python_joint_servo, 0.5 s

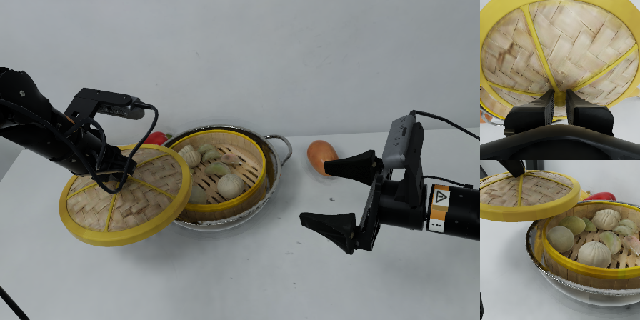R joints 6 92 -34 -70 -58 35, 315 -83 183, 43 87 -25, 89 -45 -1, 98. L joints -4 89 -69 -13 48 23, 381 234 173, 40 -16 -90, 35 94 -1, 13. Camera 9 7 551, 72 5 -70, 1 -100 -7
right.servo_j([0.113, 1.610, -0.598, -1.226, -1.018, 0.609])
right.gripper.move(0.098)
left.servo_j([-0.065, 1.556, -1.202, -0.231, 0.843, 0.399])
left.gripper.move(0.013)

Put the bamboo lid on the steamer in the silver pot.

left.servo_j([-0.346, 1.879, -1.623, -0.031, 0.886, 0.013])
left.gripper.move(0.000)
